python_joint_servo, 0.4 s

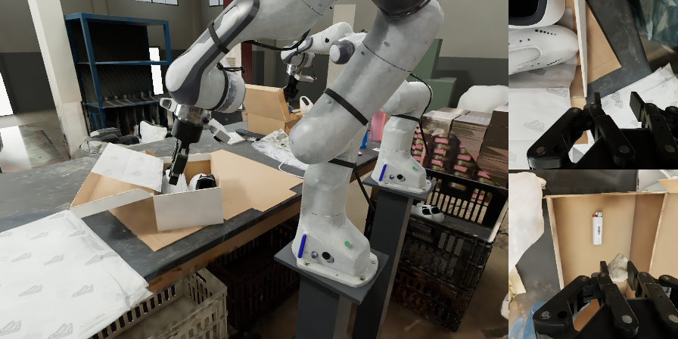R joints -16 45 -13 -65 20 111 -25, 713 -591 201, 10 12 -99, 15 98 14, 28. L joints 0 -29 31 -164 48 148 -64, 353 501 198, 20 28 -94, -80 59 0, 42. Camera -290 937 540, 58 -71 -39, -77 -64 1
right.servo_j([-0.279, 0.787, -0.233, -1.140, 0.356, 1.935, -0.435])
right.gripper.move(0.028)
left.servo_j([0.003, -0.514, 0.533, -2.863, 0.836, 2.588, -1.123])
left.gripper.move(0.042)

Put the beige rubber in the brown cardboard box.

right.servo_j([-0.338, 1.111, -0.176, -0.760, 0.379, 1.894, -0.415])
right.gripper.move(0.000)
